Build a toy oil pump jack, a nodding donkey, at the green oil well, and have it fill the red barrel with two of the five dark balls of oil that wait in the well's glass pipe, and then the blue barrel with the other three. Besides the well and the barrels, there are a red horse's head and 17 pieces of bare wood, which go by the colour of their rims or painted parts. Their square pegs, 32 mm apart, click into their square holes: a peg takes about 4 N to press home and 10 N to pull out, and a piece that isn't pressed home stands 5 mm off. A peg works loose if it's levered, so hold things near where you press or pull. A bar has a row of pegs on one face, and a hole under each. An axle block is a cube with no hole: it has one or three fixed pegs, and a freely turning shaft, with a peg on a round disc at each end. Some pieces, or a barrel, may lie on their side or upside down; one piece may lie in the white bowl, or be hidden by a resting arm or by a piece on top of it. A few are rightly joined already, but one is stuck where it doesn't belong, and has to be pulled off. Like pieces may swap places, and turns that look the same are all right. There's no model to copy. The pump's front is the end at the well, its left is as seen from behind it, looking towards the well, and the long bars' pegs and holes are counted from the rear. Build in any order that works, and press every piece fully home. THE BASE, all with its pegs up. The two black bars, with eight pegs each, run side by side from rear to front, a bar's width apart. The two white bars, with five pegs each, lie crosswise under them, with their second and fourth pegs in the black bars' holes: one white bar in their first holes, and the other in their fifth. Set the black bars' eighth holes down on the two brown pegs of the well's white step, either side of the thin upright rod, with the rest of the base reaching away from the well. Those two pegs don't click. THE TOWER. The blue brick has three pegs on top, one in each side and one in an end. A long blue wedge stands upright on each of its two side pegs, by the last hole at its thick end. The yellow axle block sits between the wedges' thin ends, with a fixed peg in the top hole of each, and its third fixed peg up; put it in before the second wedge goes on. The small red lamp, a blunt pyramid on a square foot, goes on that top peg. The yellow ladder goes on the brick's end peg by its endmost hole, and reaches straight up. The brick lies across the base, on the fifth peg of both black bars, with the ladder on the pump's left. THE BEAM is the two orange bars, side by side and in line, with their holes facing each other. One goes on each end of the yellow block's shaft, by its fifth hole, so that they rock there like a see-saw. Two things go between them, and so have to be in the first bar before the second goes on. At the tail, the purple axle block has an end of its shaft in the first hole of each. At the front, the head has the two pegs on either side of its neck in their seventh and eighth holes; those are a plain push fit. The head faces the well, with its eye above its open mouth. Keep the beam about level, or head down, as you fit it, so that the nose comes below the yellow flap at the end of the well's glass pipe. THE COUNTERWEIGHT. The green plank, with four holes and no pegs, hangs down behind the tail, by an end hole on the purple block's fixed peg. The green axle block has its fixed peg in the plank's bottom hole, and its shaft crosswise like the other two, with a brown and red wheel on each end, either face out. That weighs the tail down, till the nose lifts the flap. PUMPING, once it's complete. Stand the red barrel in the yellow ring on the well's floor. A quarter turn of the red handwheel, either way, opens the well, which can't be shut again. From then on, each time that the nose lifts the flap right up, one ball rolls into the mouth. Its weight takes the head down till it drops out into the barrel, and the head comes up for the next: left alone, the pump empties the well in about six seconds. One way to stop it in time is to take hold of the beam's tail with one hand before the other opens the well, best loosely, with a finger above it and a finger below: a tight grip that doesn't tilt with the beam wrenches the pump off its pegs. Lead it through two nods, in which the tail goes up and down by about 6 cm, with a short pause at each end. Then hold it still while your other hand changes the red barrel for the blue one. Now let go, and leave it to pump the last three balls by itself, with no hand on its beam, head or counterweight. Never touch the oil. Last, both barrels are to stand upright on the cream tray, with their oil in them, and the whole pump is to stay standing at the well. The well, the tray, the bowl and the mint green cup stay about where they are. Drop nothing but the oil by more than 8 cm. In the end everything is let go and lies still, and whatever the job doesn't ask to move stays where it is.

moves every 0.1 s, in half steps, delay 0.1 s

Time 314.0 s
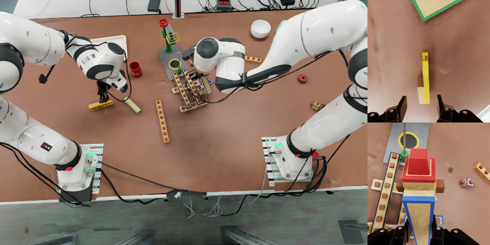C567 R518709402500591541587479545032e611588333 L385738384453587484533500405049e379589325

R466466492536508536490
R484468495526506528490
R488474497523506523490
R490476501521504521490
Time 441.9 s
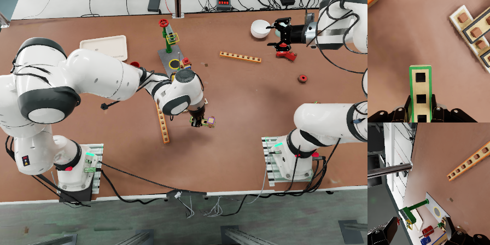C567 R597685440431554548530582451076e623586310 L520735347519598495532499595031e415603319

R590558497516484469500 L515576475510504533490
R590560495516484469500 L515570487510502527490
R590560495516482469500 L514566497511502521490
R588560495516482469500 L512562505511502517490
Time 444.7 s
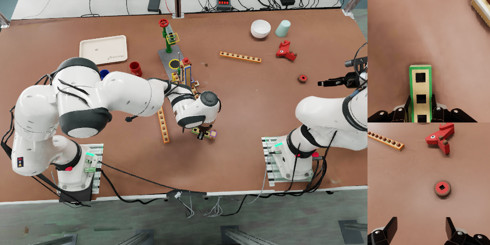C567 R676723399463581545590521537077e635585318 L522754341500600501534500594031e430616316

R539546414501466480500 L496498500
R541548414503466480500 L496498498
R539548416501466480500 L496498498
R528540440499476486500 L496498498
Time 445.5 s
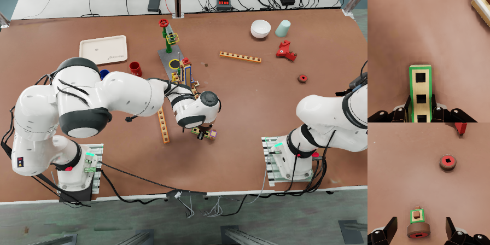C567 R685730380466585541580504559077e638585318 L522754341499600501534500594031e430616316

R516530459496482492500 L496498498
R516528465496486494500 L496498498
R514526469496486494500 L498498498
R514524471496488496500 L498498498
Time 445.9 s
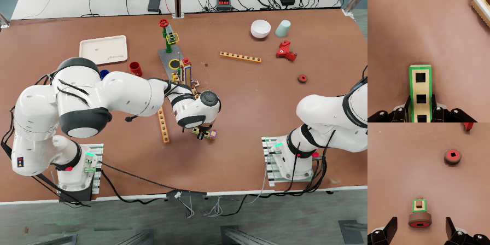C567 R687732376466585539577501564077e639585318 L522754341499600501534500594031e430616316

R514524471496488496500
R516524469496488496500
R516522473496488496500
R513520479496490496500
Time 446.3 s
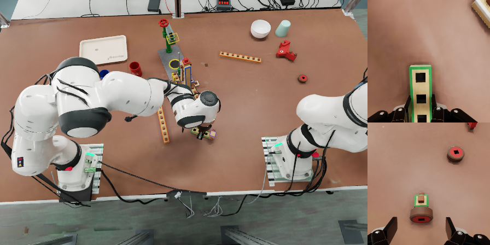C567 R688733374466586539575499567077e640585318 L521754341499600500534500594031e430616316

R511518483494492498500
R509518484494492498500
R509518486494494498500
R509518486494494498500
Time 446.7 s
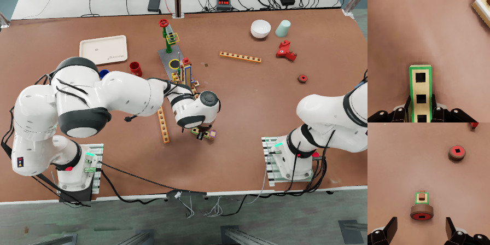C567 R689734373466586538574499568077e640586319 L521754341499600500534500594031e430616316

R507516488496496500500
R504512492
R502506496
hold
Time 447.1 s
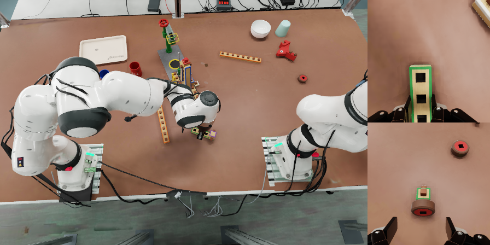C567 R690736371466587536572500569077e642586320 L521754341499600500534500594031e430616316

hold
R498496504
R496496504
R496496504
R496496504
R496496504
R496496504
R496496504
R496496504 L500500500500500498514
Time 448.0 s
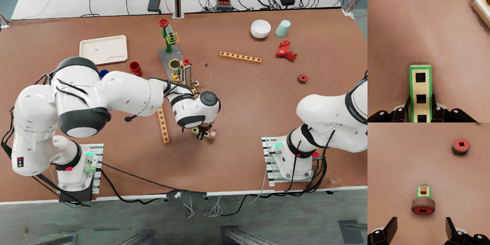C567 R690736371466587535572500569077e643586321 L522754341499600500534500594031e430616316

R496496504 L500500500500500498513
R498496504 L498500500500500500513
R498496502 L496502500500500500508
R498496502 L496502500
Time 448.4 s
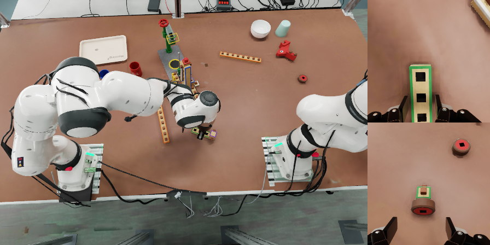C567 R690736371465587535572500570077e643586321 L522754341500600501534499594044e430616316

R498496502
R498496502
R498496502
R498496502
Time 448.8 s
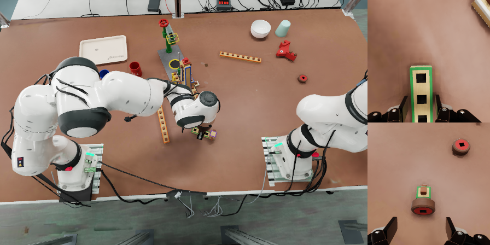C567 R690736371466587535572500569077e643586321 L522754341500600501534499594044e430616316

R498496502
R496496502
R496498502 L500490500
R496498502 L500484500
L500466498
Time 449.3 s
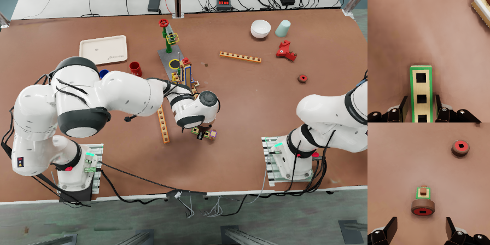C567 R690736371466587536572500569077e642586321 L522754341500600501534499594044e430615316

L498452498
L494434498
R500502500 L492426498
L490440497
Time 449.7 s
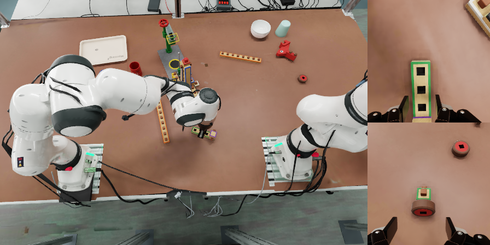C567 R689736371466587536572500569077e642586320 L523747341502600501534499594044e427613316

L488448499
L488460501502500506500
L490466503502500506500
L492470504502500506500
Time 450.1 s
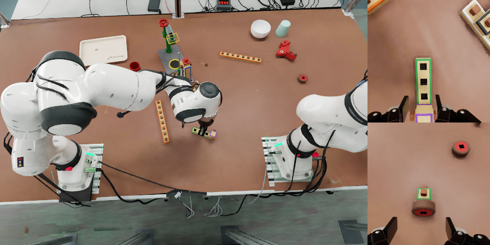C567 R689736371466587536572500569077e642586320 L523739341502600500534500594044e423609315

L494474504502500506500
L494482504
L496484504
L496484504
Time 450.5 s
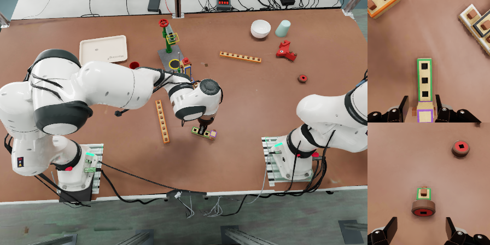C567 R689736371466587536572500569077e642586320 L522735340501600499534500594044e422607315

L498482504
L498480504
L498482504
L498488506
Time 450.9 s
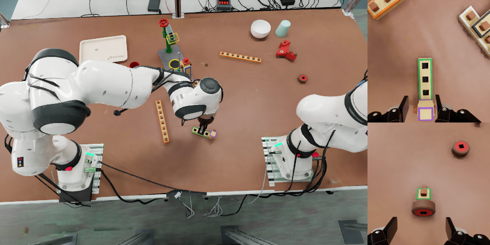C567 R689736371466587536572500569077e642586320 L522733340501600499534500594044e421606314

L498492506
L498496506
L498498506
L498498504
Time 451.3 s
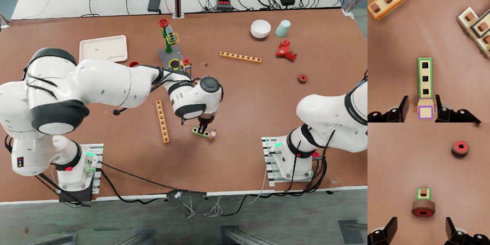C567 R689736371466587536572500569077e642586320 L522732340501600499534501594044e420606314

L500498504
L504498504
L506498502
L506500502
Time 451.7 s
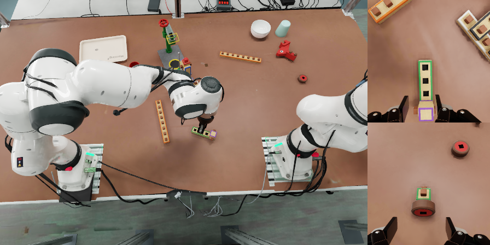C567 R689736371466587536572500569077e642586320 L521731341499600500534500594044e420606314

L504502502
L502504502
L502506502
L502506500
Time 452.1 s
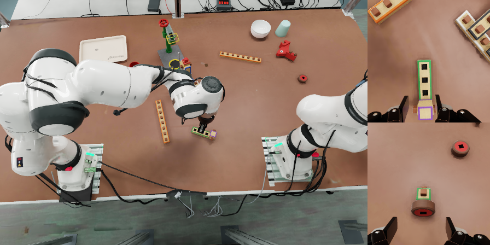C567 R689736371466587536572500569077e642586320 L521731341499600500534500594044e420606314

L502506500
L502506500
R500508502 L502506500
R498514504498498500500 L502506500
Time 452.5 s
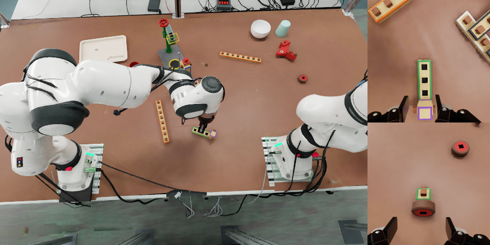C567 R689736371466587536572500569077e642586320 L521731341499600500534500594044e421606314

R492528508 L502506500
R489542509 L504504500
R487552509 L504502500
R490556507496496498500 L506500500
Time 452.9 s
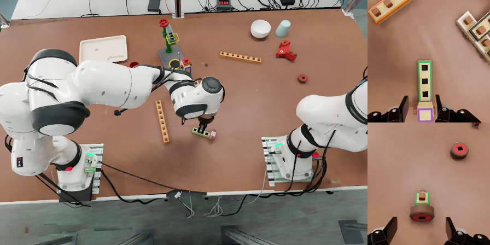C567 R688737374465586538573500568077e643586322 L521732341499600500534500594044e421606314

R492550504496494498500 L504498500
R496544502496494498500
R500534502498496498500
R506528504
